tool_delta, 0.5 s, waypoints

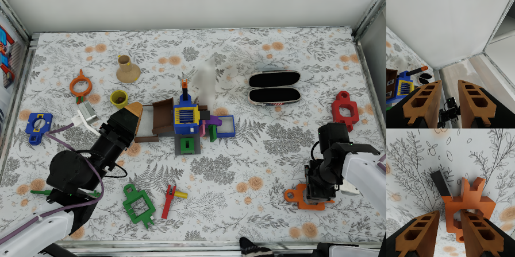R 315 831 203, 0 100 -1, -8 -1 -100, 35. L -125 581 312, 56 -17 81, 16 -94 -30, 24. Camera 845, -1 91 42, 100 1 0

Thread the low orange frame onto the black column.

R498500499501500500465 L500500500500500500501
